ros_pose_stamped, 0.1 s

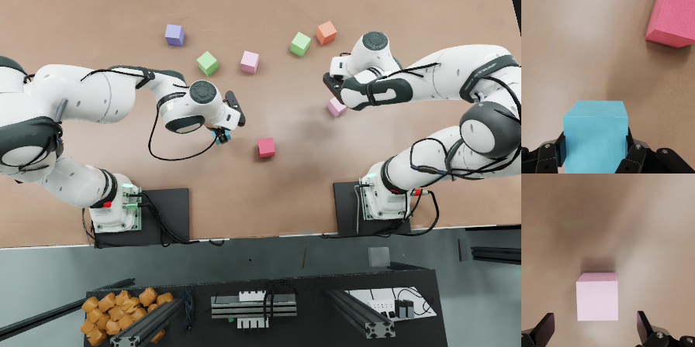R 316 -369 116, 0 0 -100, 84 54 0, 89. L 194 105 112, 2 -2 -100, -93 -36 -1, 59. Camera -200 -25 1242, 20 -1 -98, -5 -100 0
right_pose: {position: {x: 0.3159, y: -0.3694, z: 0.1157}, orientation: {x: 0.477, y: 0.879, z: 0.002, w: 0.001}}
right_gripper: {position: 0.0892}
left_pose: {position: {x: 0.1943, y: 0.1047, z: 0.1124}, orientation: {x: 0.825, y: -0.565, z: 0.013, w: 0.001}}
left_gripper: {position: 0.0586}

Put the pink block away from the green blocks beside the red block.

right_pose: {position: {x: 0.3158, y: -0.3694, z: 0.1157}, orientation: {x: 0.477, y: 0.879, z: 0.001, w: 0.001}}
left_pose: {position: {x: 0.1666, y: 0.0619, z: 0.1185}, orientation: {x: 0.769, y: -0.639, z: 0.001, w: 0.000}}
left_gripper: {position: 0.0191}
